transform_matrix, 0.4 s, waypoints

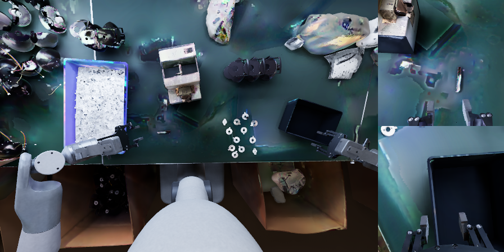R 213 -464 127, 23 37 -90, 94 -33 10, 40. L 248 202 126, 19 -68 -71, -97 -26 0, 37. Camera 329 2 734, -9 1 -100, -2 -100 -1
right matrix: 0.263 0.937 0.228 0.213 0.866 -0.334 0.373 -0.464 0.426 0.100 -0.899 0.127; gripper: 0.040
left matrix: 0.183 -0.965 0.187 0.248 -0.684 -0.261 -0.681 0.202 0.706 -0.004 -0.708 0.126; gripper: 0.037

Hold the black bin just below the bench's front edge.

right matrix: 0.258 0.939 0.228 0.212 0.869 -0.329 0.371 -0.462 0.423 0.102 -0.900 0.095
left matrix: 0.052 -0.997 0.057 0.261 -0.734 -0.077 -0.675 0.065 0.677 -0.006 -0.736 0.096; gripper: 0.036
